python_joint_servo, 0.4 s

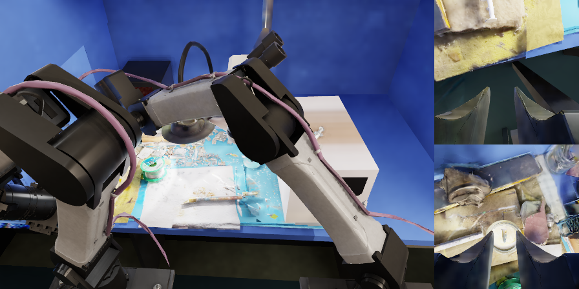R joints 60 138 111 -10 -5 -13, 315 324 70, 33 73 -60, 94 -32 13, 26. L joints 73 66 30 -55 38 86, 114 342 38, 58 -19 -79, -23 -97 6, 28. Camera -246 -7 557, 77 9 -63, 8 -100 -4
right.servo_j([1.041, 2.405, 1.945, -0.183, -0.079, -0.219])
right.gripper.move(0.026)
left.servo_j([1.278, 1.153, 0.526, -0.956, 0.661, 1.495])
left.gripper.move(0.028)

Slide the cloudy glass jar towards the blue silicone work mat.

right.servo_j([1.152, 2.113, 1.356, 0.255, 0.409, 0.218])
right.gripper.move(0.040)
